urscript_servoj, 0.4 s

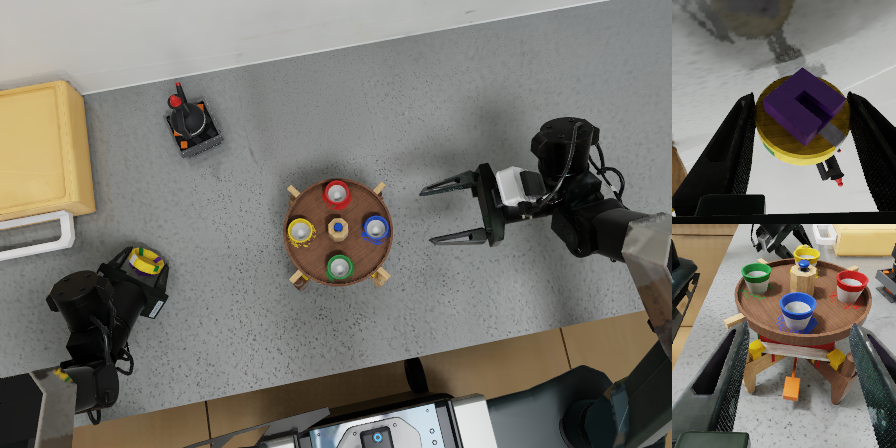R joints 5 109 -48 -28 81 -39, 331 -136 190, 3 99 -10, 100 -3 0, 59. L joints 0 109 -25 -45 -11 -139, 375 300 42, 69 -20 -70, 57 74 36, 54. Camera 199 27 902, 20 -4 -98, -20 -98 0
servoj([0.0933, 1.9055, -0.8395, -0.4918, 1.4062, -0.6793]) # right
rq_move(86) # right
servoj([-0.0038, 1.9088, -0.4396, -0.7782, -0.1928, -2.4199]) # left
rq_move(102) # left

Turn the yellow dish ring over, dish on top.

servoj([0.0932, 1.9114, -0.8422, -0.4832, 1.4060, -0.6804]) # right
rq_move(84) # right
servoj([-0.0030, 1.9438, -0.4173, -0.8346, -0.1869, -2.4128]) # left
rq_move(218) # left
